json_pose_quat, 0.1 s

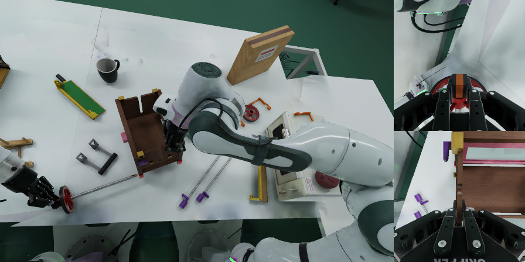R 402 -19 201, -20 20 -96, 91 39 -11, 9. L 233 348 60, -43 -55 -71, 68 32 -66, 23. Camera 150 11 868, 43 -18 -89, -2 -98 19
{"right": {"position": [0.402, -0.019, 0.201], "rotation": [0.140, -0.551, -0.822, -0.026], "gripper": 0.009}, "left": {"position": [0.233, 0.348, 0.060], "rotation": [0.059, -0.447, -0.810, 0.374], "gripper": 0.023}}

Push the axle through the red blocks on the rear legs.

{"right": {"gripper": 0.000}, "left": {"position": [0.233, 0.346, 0.060], "rotation": [0.059, -0.448, -0.809, 0.375], "gripper": 0.000}}
